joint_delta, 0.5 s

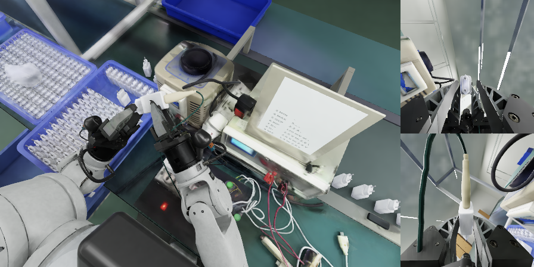R joints -92 -80 39 -120 66 7 6, 291 216 355, 43 82 39, 61 5 -79, 23. L joints 145 -82 -117 -128 -95 25 -55, 264 252 338, 76 -34 56, -61 -6 79, 43. Camera 120 -14 763, 36 23 -91, 54 -84 0

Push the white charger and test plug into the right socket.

R509573572446407569607477 L500500501499501500500501
